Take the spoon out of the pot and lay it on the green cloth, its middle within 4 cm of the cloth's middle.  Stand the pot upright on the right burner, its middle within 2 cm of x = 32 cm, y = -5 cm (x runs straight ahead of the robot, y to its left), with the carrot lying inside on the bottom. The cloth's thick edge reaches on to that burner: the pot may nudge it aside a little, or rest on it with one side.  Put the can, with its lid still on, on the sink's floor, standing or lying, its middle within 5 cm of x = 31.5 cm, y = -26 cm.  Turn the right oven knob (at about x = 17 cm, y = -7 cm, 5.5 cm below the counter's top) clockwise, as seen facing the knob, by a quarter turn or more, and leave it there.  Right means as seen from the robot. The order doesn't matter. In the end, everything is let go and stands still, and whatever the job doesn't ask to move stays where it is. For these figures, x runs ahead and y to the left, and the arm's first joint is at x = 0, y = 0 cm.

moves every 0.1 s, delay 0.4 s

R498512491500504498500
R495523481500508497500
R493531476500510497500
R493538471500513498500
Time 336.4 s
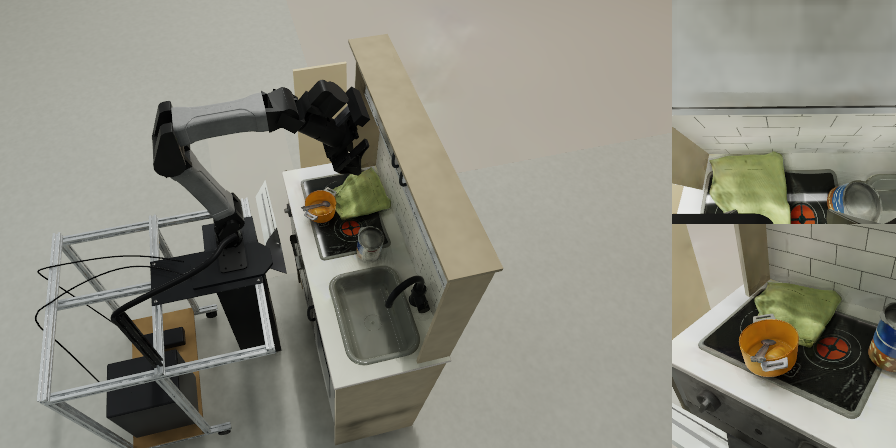C554 R513723457573567516522500402074

R496538470500514496500
R497535472500513495500
R497534471500513495500
R499533471500513494500
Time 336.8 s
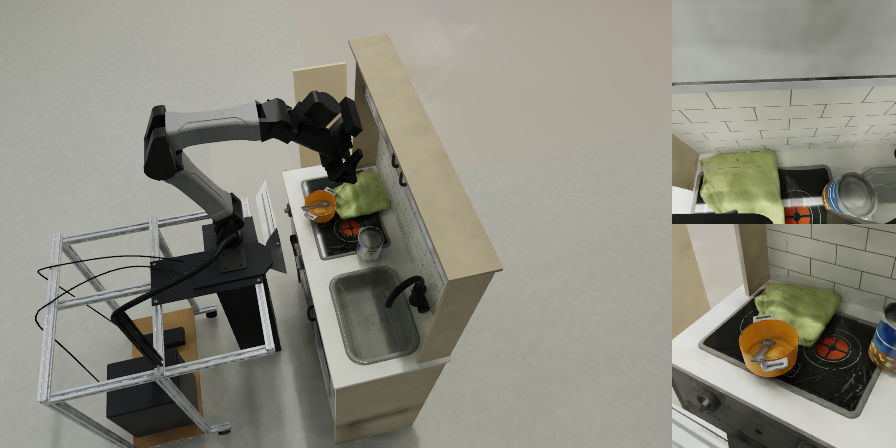C554 R510730451576564512515500401074

R499532472500513494500
R499534472500512495500
R501533473500511495500
R501531474500510495500
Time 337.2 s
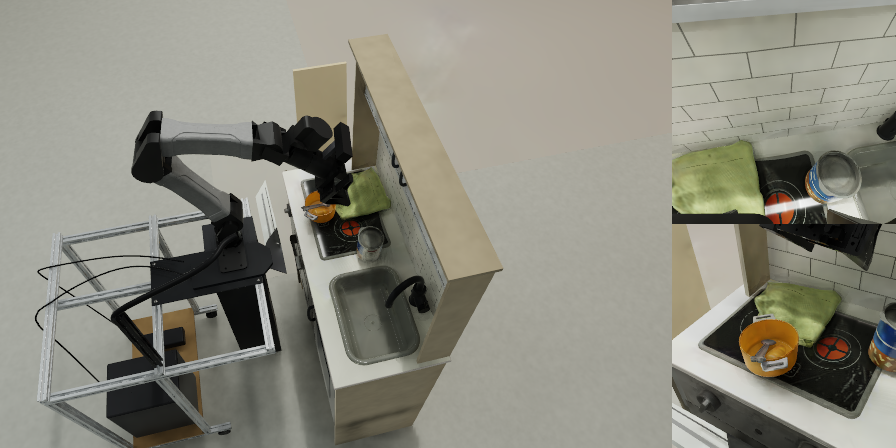C554 R508740443579561503503500400074

R501523482500507496500
R503519486500504497500
R506516488499502497500
R505520488
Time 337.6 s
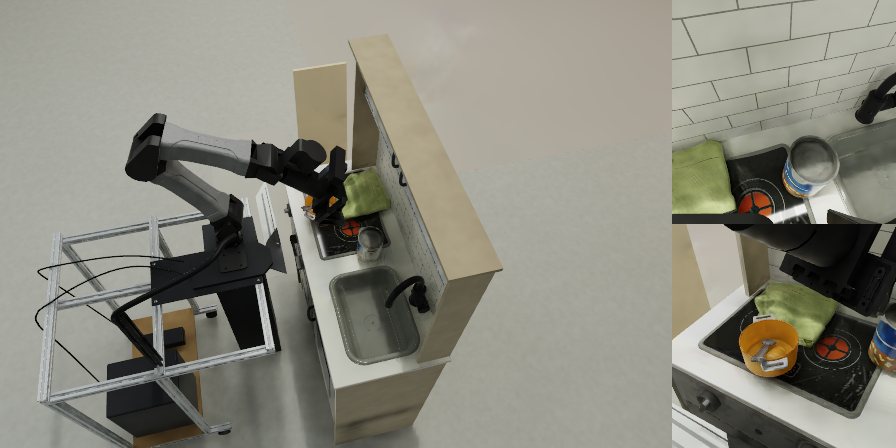C554 R507751434581558493492500400074

R502525491
R500526495500499503500
R499523497500498503500
R498522497500498503500
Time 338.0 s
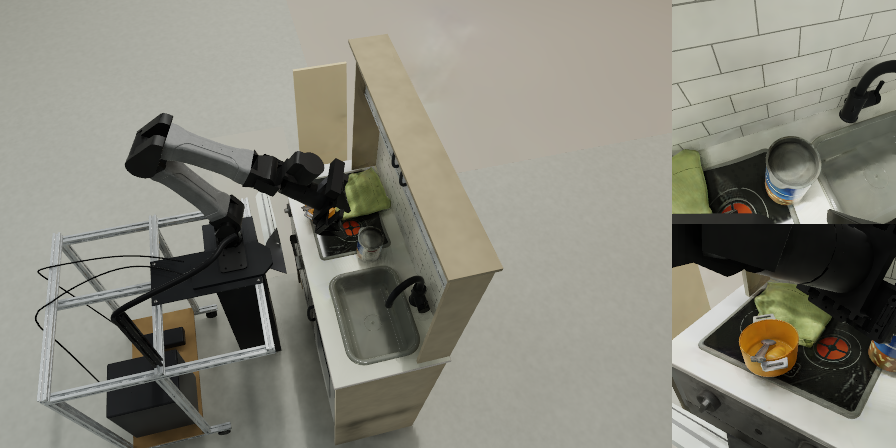C554 R509753430584553488486500401074

R498523497500498504500
R497524497500497504500
R496523498500497505500
R494521500500497504500
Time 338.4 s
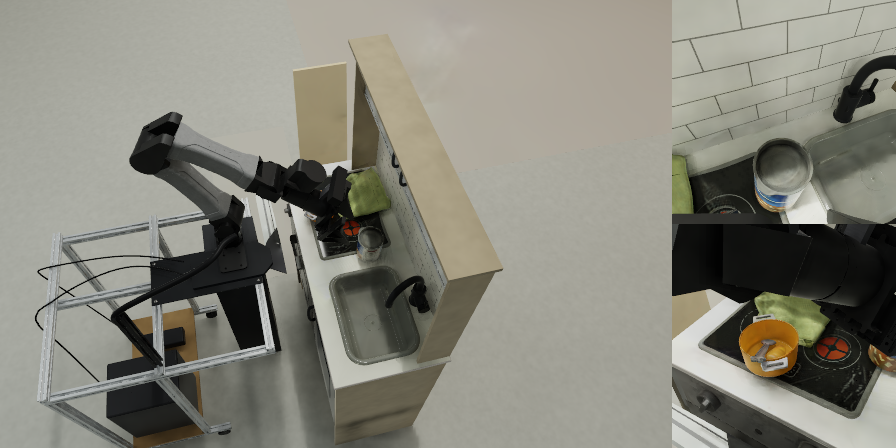C554 R510756427584552487485500401074

R494518502500497504500
R493518503500497504500
R493518502500498505500
R492519502500498505500
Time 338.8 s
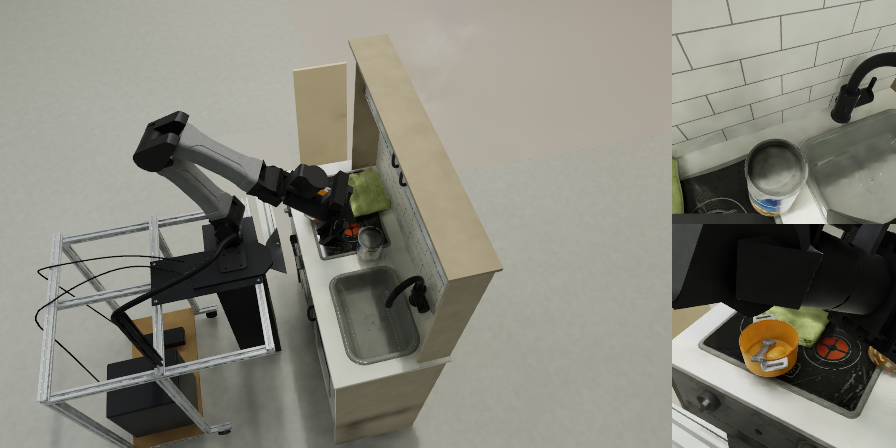C554 R511758426584552487485500401074

R493517502500498505500
R495510501500499503500
R499503500
hold
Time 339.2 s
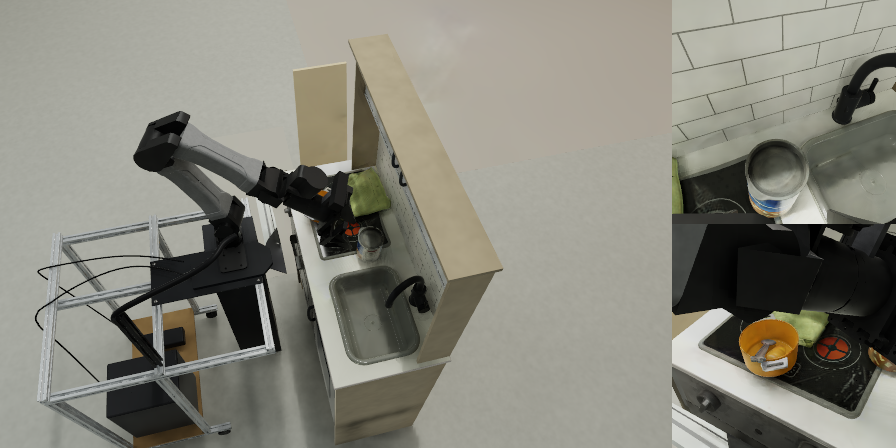C554 R511759426584553488486500401074

hold
R509505502
R517510504
R523514503
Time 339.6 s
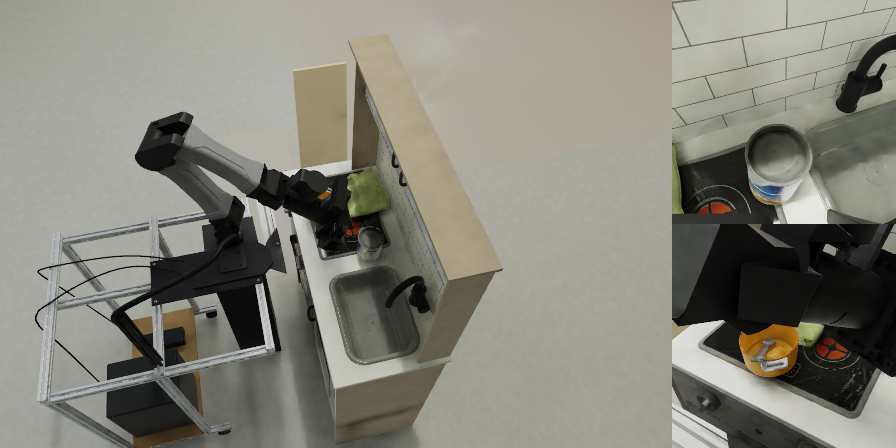C554 R510762427583555489487499401074

R527508501
R526497500500501495500
R527490500500501493500
R528485500500501492500
R528486499500501493500
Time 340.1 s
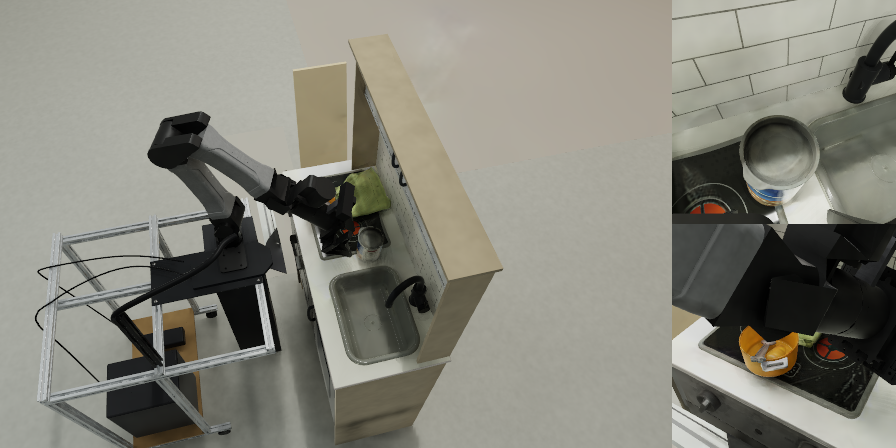C554 R512771427579560490488499401074

R523488499500501494500
R520489500500501495500
R519490500500501495500
R520491500500501495500
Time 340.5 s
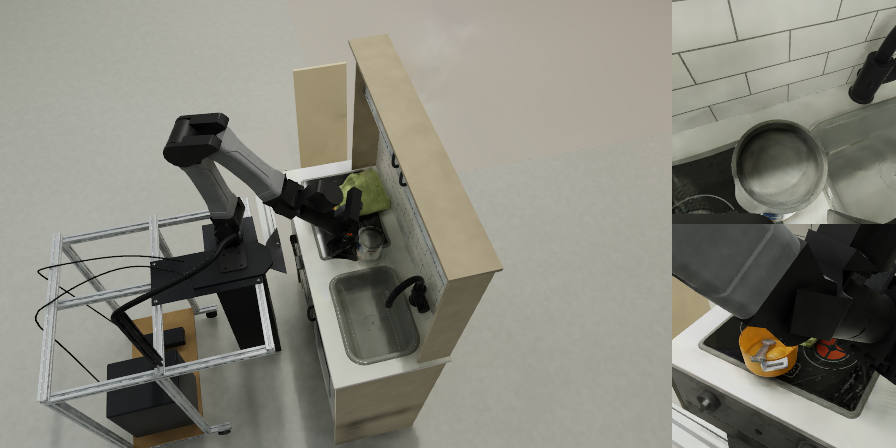C554 R516773426580559490488499401074

R520491500500501495500
R518490500500501495500
R516487500500501495500
R514486500500501495500
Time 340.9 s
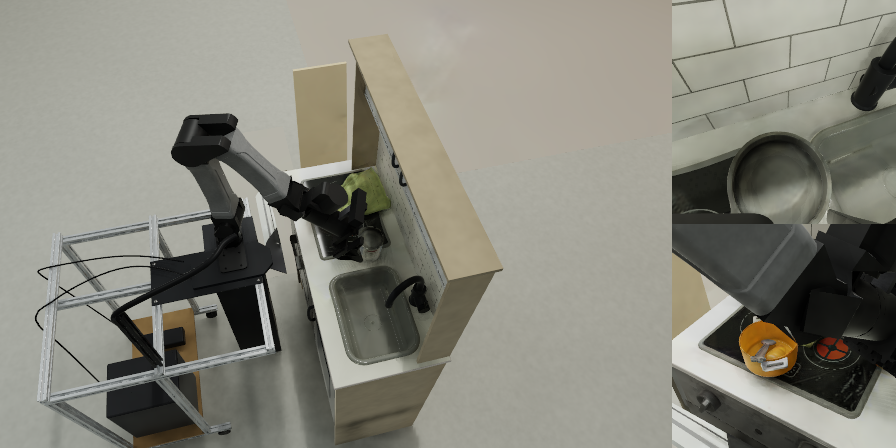C554 R519774426580559490488499401074

R513487501500501496500
R512488501500501496500
R512488501500501496500
R509490501500501497500
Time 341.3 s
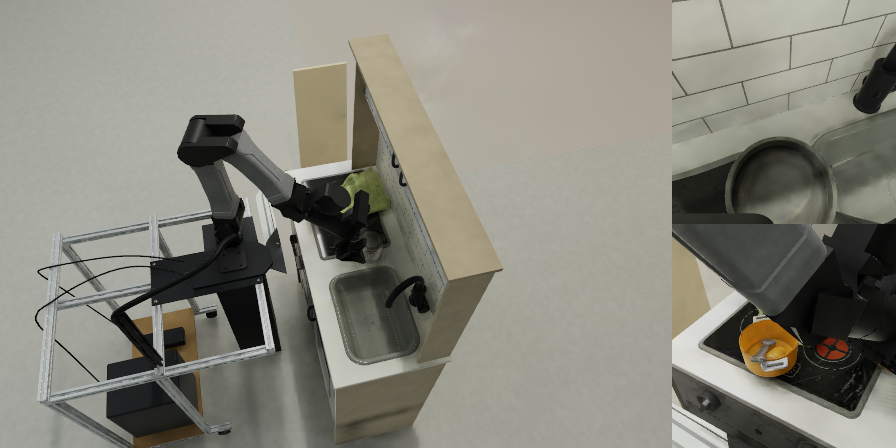C554 R520774426581558490488499401074

R505495501
R501499501
hold
hold
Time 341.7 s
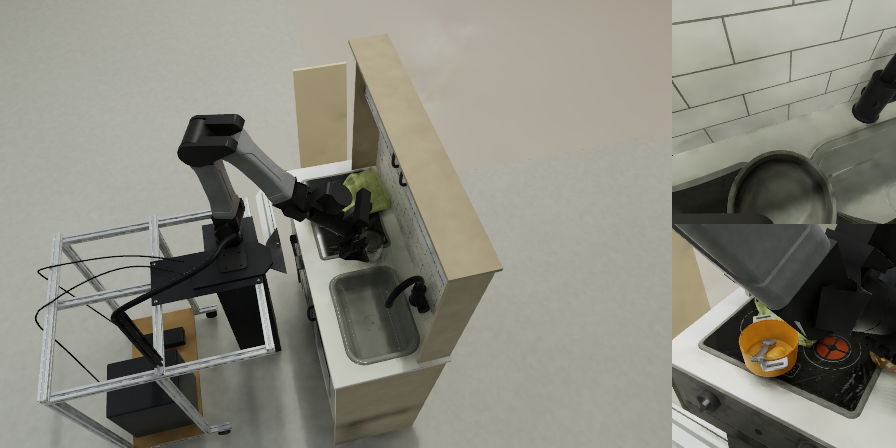C554 R523771426582556490488499401074

hold
R500501499500501500474
R500501499500501500474
R499501499500501500486
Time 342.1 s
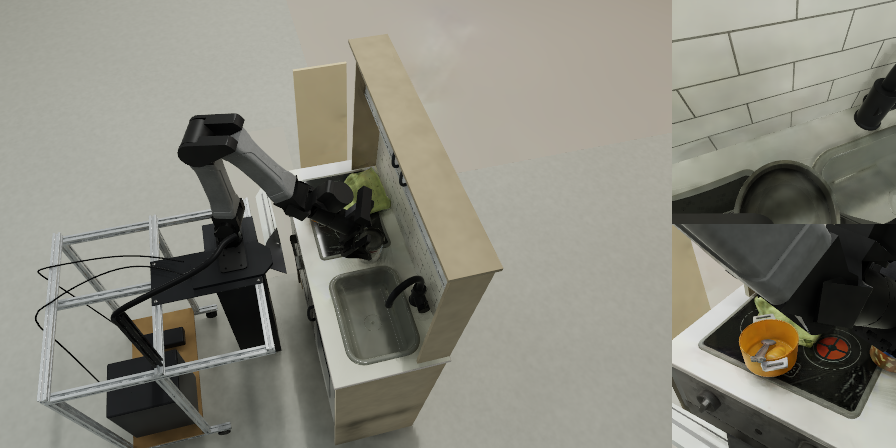C554 R524771426583555490488500401074

R499501499499500501487
R499501499499500501487
R499501499499500501487
R494491493499502501490
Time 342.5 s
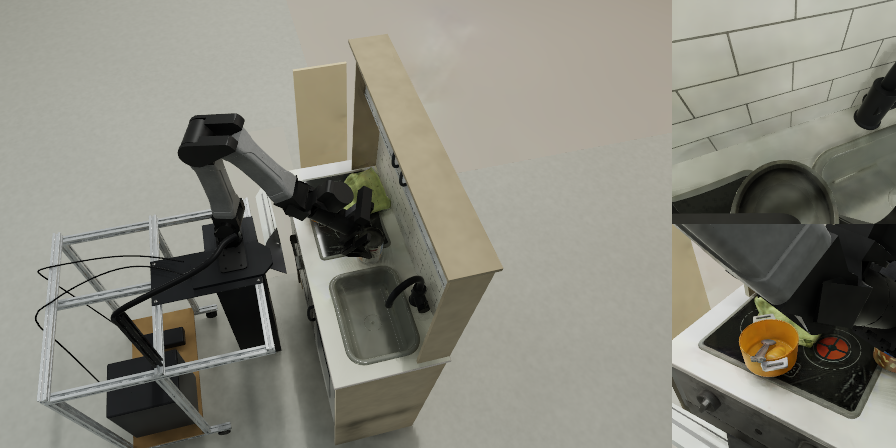C554 R524771426583555490487501401062

R489482487500503501490
R487481473500508501490
R488482461500513500490
R490488456500515500490
R491497456500516502490
R492500457501516501490
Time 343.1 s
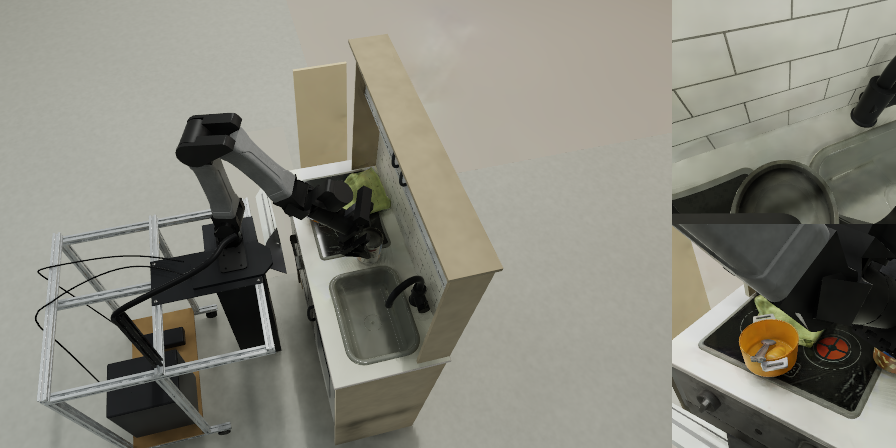C554 R522768424582555487484500401062

R495501459501515501490
R496503471501511501490
R499503476501510501490
R501502479501509500490
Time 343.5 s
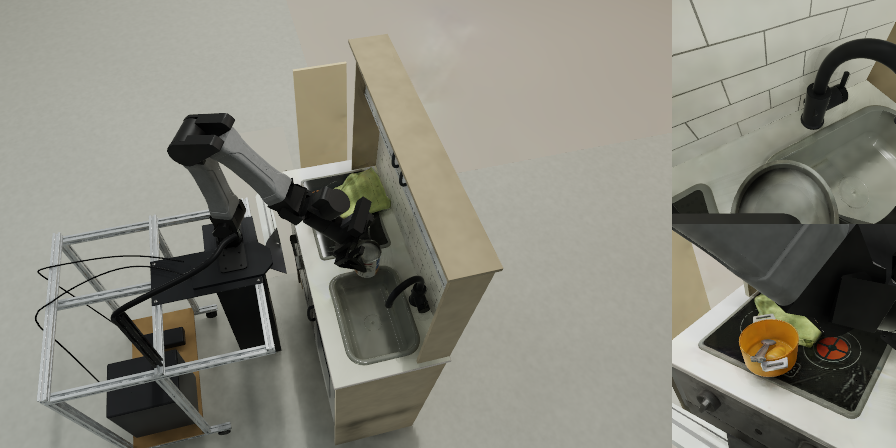C554 R521766410580554473468499405062

R502501477501509499490
R501500478500508498490
R502498481500507498490
R504496483500506497490
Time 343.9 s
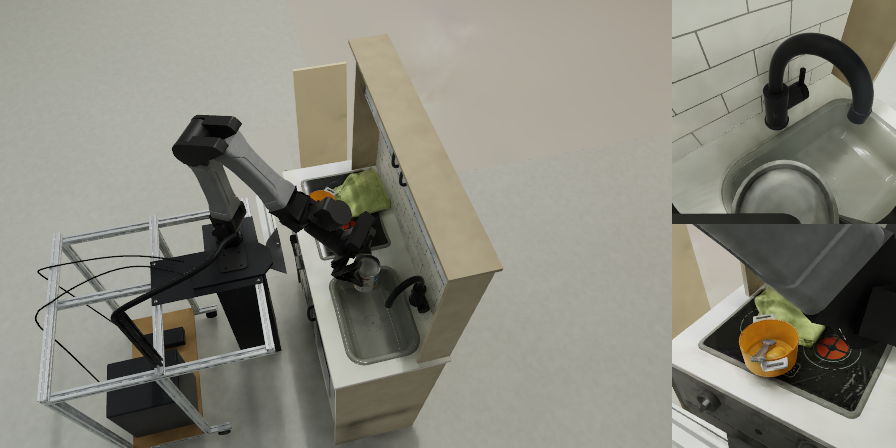C554 R520768402575557465459499409062

R505494484499506496490
R504494484499506496490
R503496484499505497490
R504495485500505497490
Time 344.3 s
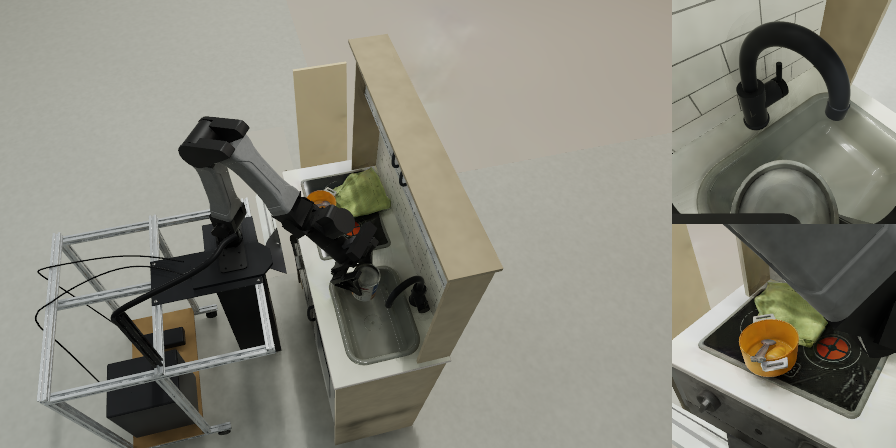C554 R519770397571558461453499412062

R503494488500504497490
R503493491500503496490
R502493493500502497490
R502494494500502497490
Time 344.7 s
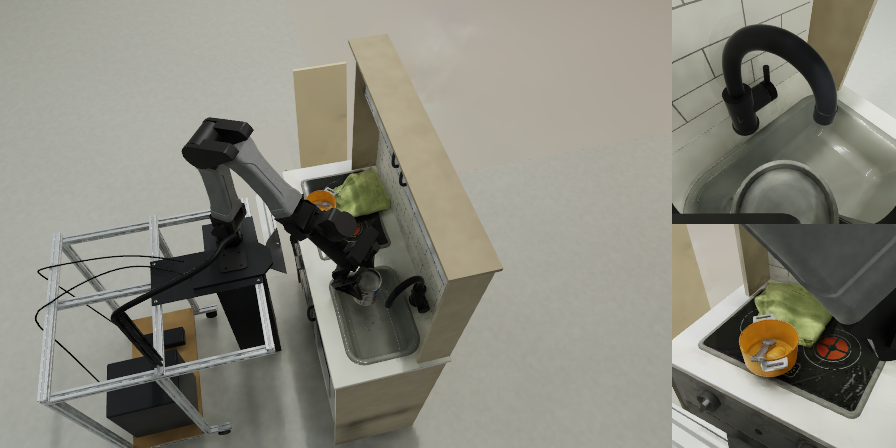C554 R520771395570558458449498414062

R502494494500502497490
R502494495499501497490
R503495496
R502496498
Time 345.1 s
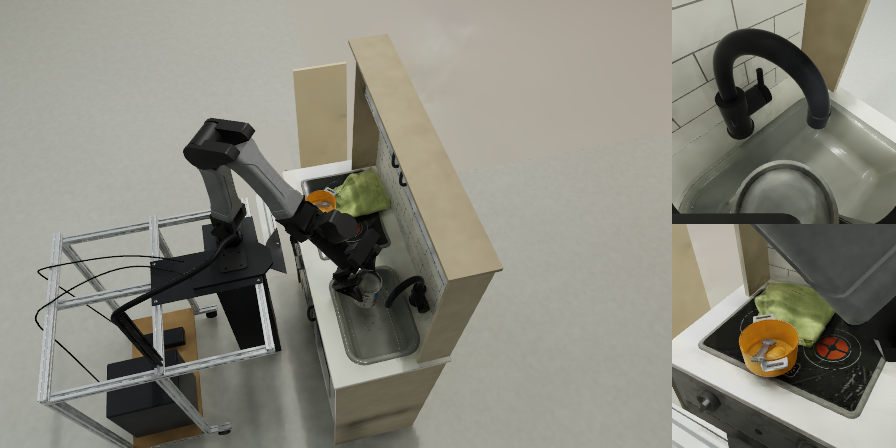C554 R520770394570558457448499414062

R501498500
hold
hold
hold
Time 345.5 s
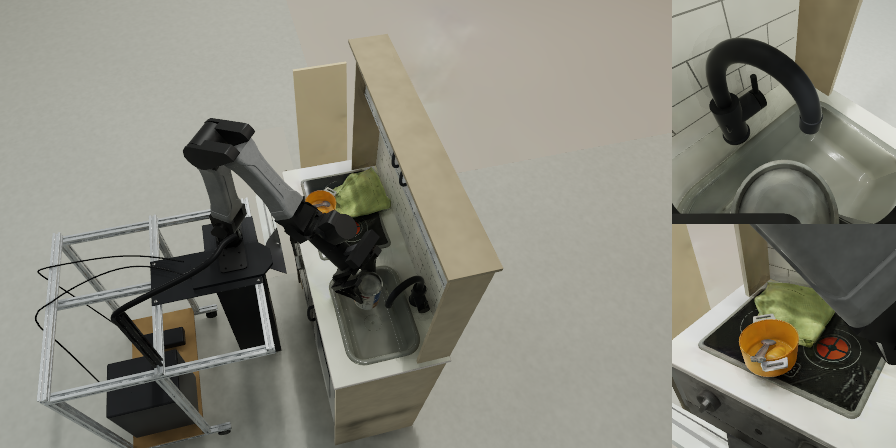C554 R520769392570556456447499415062

hold
R500513499
R500524498
R498526498
R494532500
R493531501
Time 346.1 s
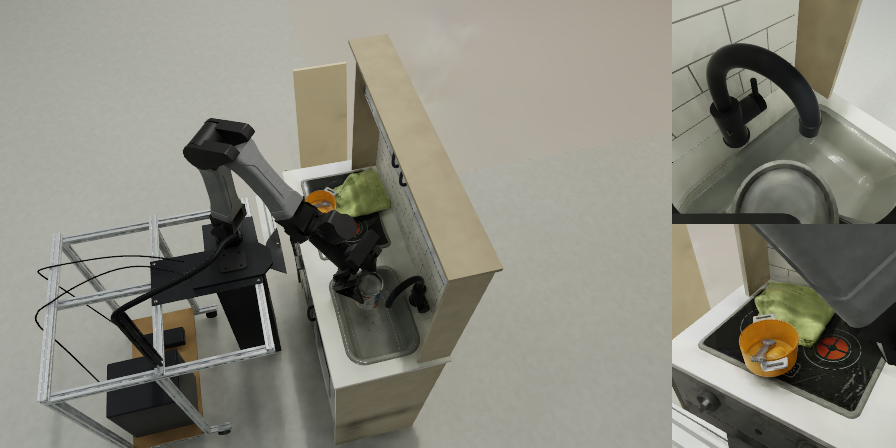C554 R521769392571555456447500415062

R495528502
R494527503
R494524503
R495521503
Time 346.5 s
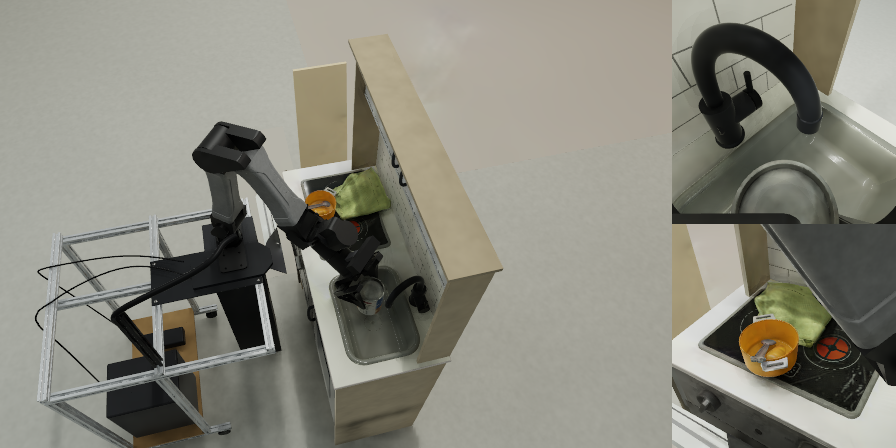C554 R522775390571554454446500416062

R494519503
R493519504501498502490
R492519504501498503490
R491521505502498503490
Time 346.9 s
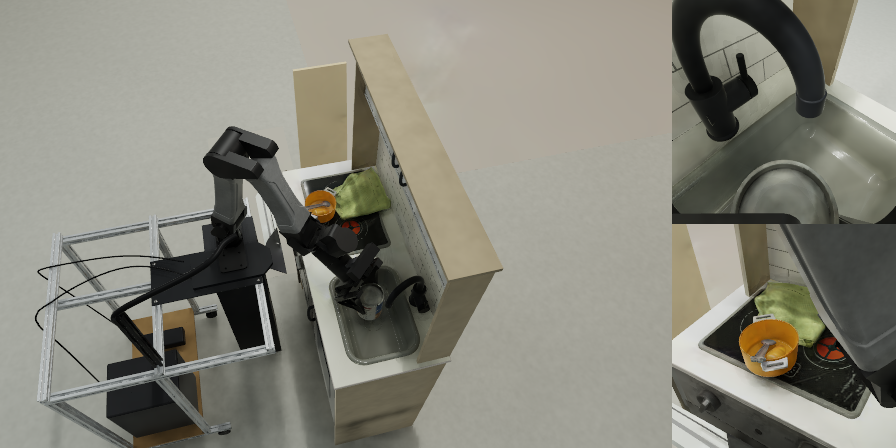C554 R522780390571554454446500416062

R491521506502498504490
R491519507502498504490
R491516507502498504490
R491514507502498503490
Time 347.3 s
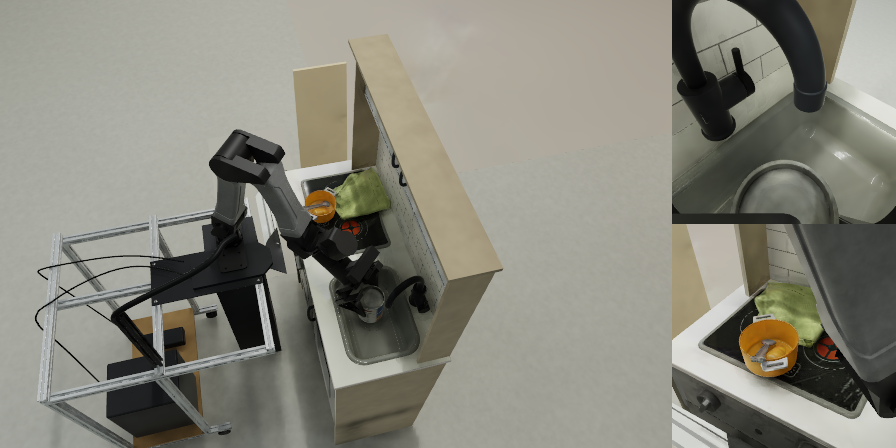C554 R523782389571553454445500416062

R491514507502498504490
R491514507502498504490
R490515507502498504490
R491513507502498504490
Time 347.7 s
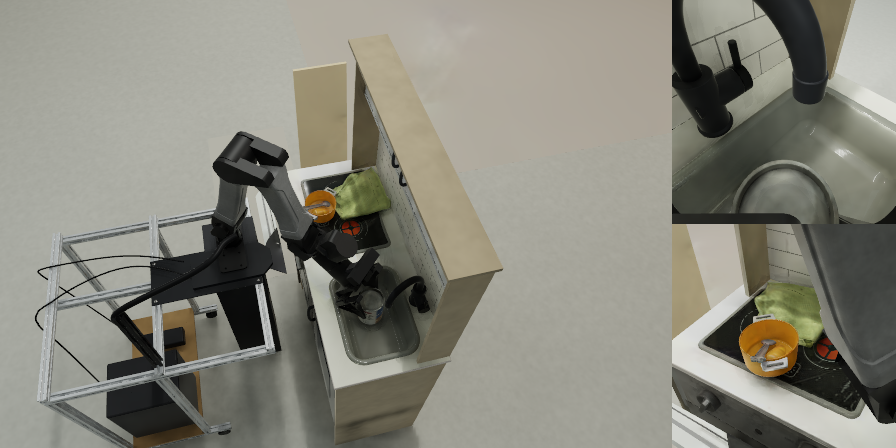C554 R523783389571552453445500416062

R495509505501498503490
R497506504
R497506504
R497505503
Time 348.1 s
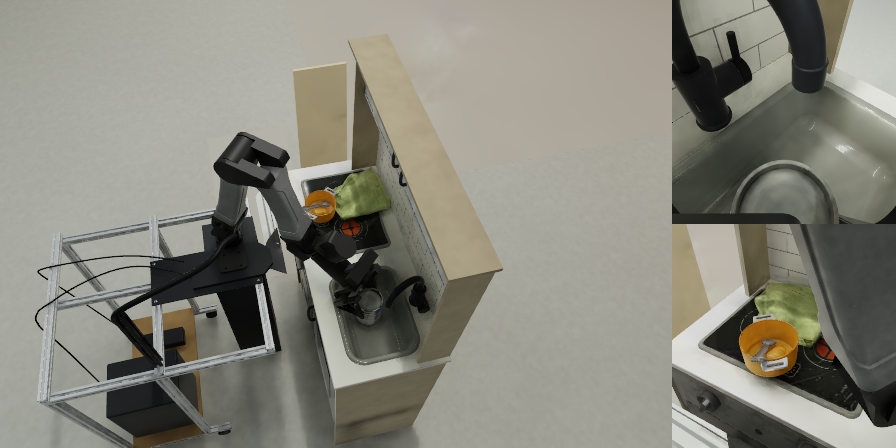C554 R521785389571554454446500416062

R497505503
R497505503
R497505503
R497505503
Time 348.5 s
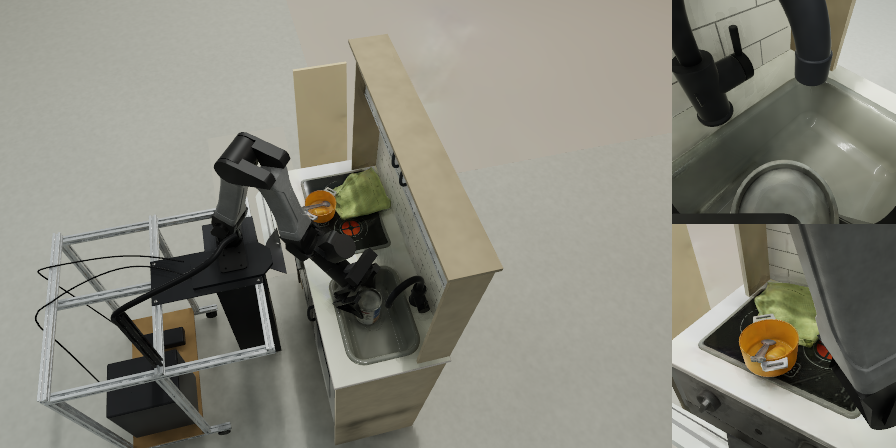C554 R521785390571554454446499416062

R497505502
R497505502
R497505502
R497505502
R497504502
R497504502
R497505502
R497504502
R497504502
R497504502501500501514
R497504502501500501513
R497504502502500501511
R495504498
R495504498
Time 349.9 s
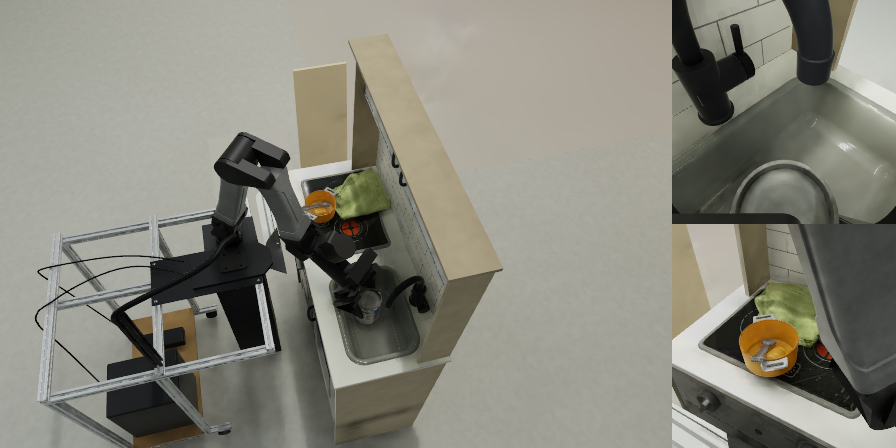C554 R521786390571554455447499415063

R496504499
R496504499
R496504499
R488493503
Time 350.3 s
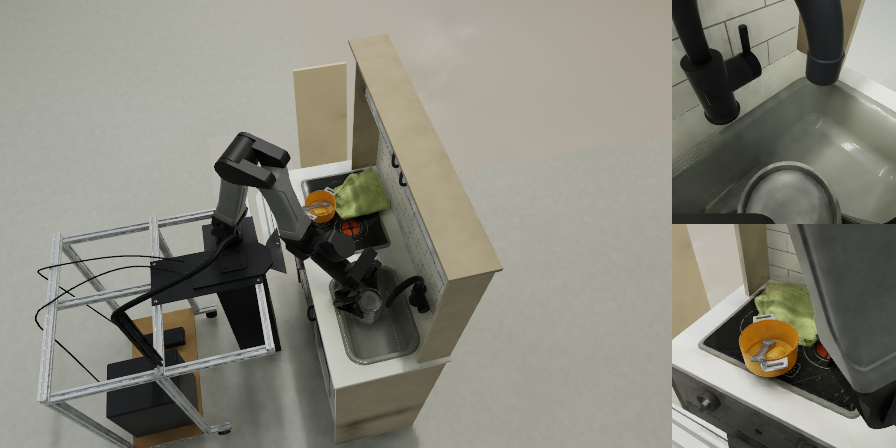C554 R522785391572553456448499415073

R481482508
R473465513501500504500
R471448513500498505500
R475437515498493508500
R478431517496488509500
R483440521495482512500
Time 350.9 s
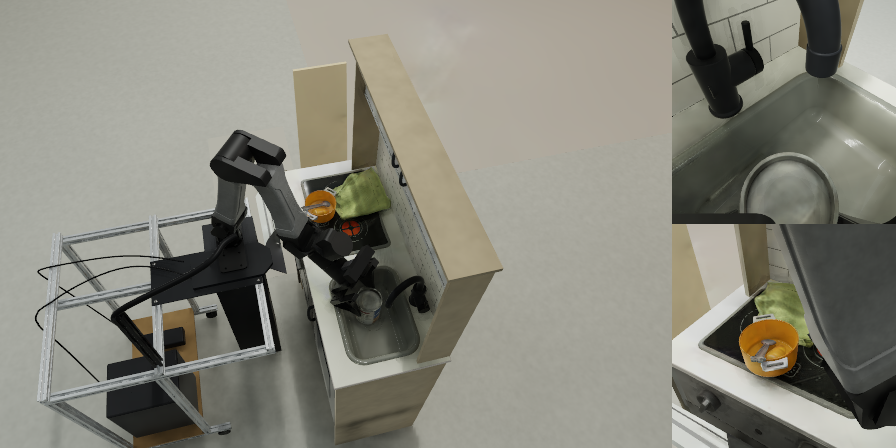C554 R517784394571557459449500414073

R485448523494479513500
R485459528494477515500
R485464531494475515500
R486463530494475514500
